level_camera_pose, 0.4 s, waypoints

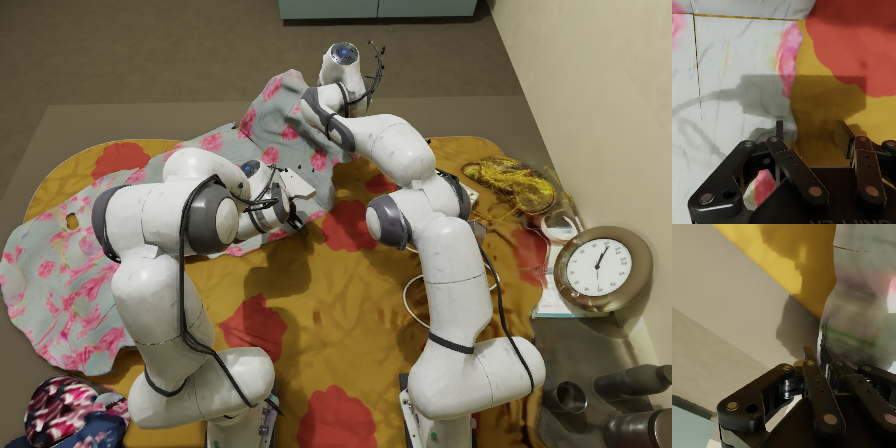R -41 896 952, -17 91 38, -73 14 -67, 9. L -116 1072 612, 30 95 6, 65 -15 -75, 55. Camera 1099, 0 86 50, 100 0 0
R490724488483591538427514433009 L471768403530595506565485425055

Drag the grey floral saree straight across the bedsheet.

R490724488483591538427514433000 L471771404530595505563485424055
